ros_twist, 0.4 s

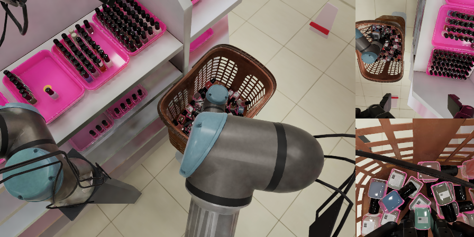R 487 104 -259, -9 1 -100, 16 99 0, 26. L 372 361 419, 49 -1 -87, 3 100 1, 87. Camera 154 -4 750, 28 22 -94, 60 -80 -1

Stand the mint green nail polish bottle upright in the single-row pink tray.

right_twist: {linear: {x: 0.010, y: -0.003, z: 0.114}, angular: {x: 0.00, y: -0.01, z: 0.00}}
right_gripper: {position: 0.000}
left_twist: {linear: {x: 0.019, y: -0.036, z: -0.077}, angular: {x: -0.23, y: 0.16, z: -0.05}}
left_gripper: {position: 0.087}
